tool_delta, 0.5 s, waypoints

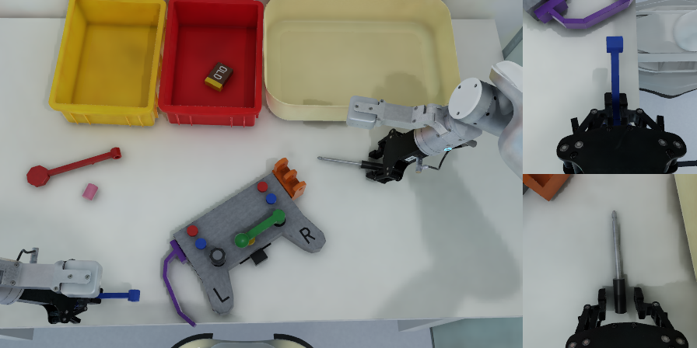R 236 837 353, -37 93 7, 19 0 98, 34. L -230 800 113, 53 85 -1, 0 -1 -100, 8. Camera 857, 3 93 37, 100 -3 0

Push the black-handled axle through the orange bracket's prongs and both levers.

R501500503500500501466 L500500500500500500492
